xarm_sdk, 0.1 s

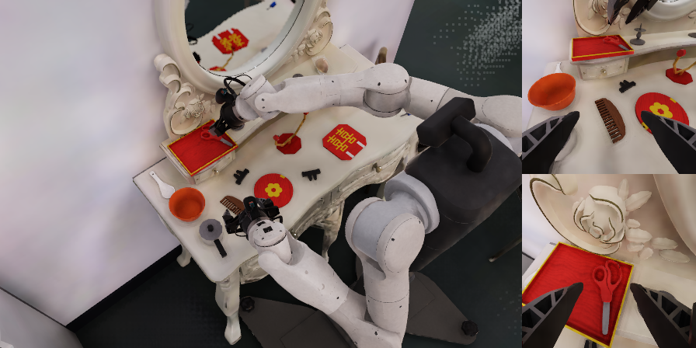R 599 192 293, 56 26 -78, 33 -94 -8, 63. L 352 294 250, 77 -24 -59, -28 -96 2, 82. Camera -124 614 1357, 41 -33 -85, -63 -77 0
right.set_servo_cartesian([599.3, 191.9, 293.5, -174.5, -38.0, 16.1])
right.set_gripper_position(651)
left.set_servo_cartesian([351.5, 294.1, 250.4, 178.0, -53.7, -14.8])
left.set_gripper_position(850)

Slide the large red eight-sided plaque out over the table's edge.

right.set_servo_cartesian([600.8, 194.2, 300.2, -175.6, -39.2, 18.3])
right.set_gripper_position(657)
